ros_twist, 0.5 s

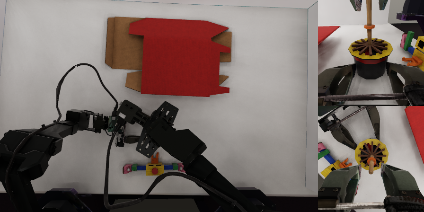R 278 -8 146, -2 2 -100, 84 -54 -3, 34. L 280 26 33, -12 -96 -26, -99 12 0, 62. Camera 298 -4 854, 7 -1 -100, -1 -100 1

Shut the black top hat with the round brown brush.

right_twist: {linear: {x: -0.001, y: -0.001, z: 0.000}, angular: {x: 0.03, y: -0.04, z: 1.57}}
right_gripper: {position: 0.035}
left_twist: {linear: {x: 0.004, y: 0.002, z: 0.001}, angular: {x: 0.00, y: 0.01, z: 0.01}}
left_gripper: {position: 0.021}
